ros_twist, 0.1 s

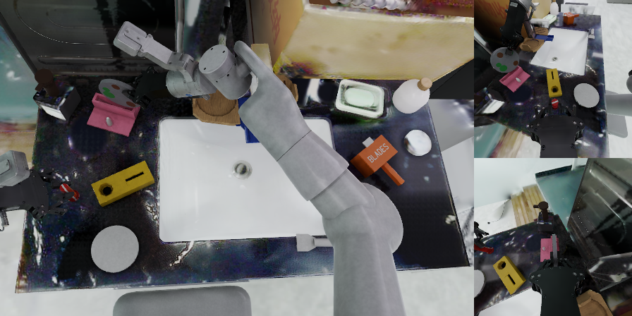R 585 99 276, 25 72 -65, 95 -32 0, 9. L 377 221 254, 27 -74 -62, -94 -34 -1, 16. Camera 161 -5 1012, 34 -14 -93, -7 -99 13

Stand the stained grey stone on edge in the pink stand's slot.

right_twist: {linear: {x: -0.001, y: 0.039, z: -0.008}, angular: {x: 0.00, y: 0.00, z: 0.00}}
right_gripper: {position: 0.000}
left_twist: {linear: {x: 0.000, y: 0.000, z: 0.000}, angular: {x: 0.00, y: 0.00, z: 0.00}}
left_gripper: {position: 0.000}
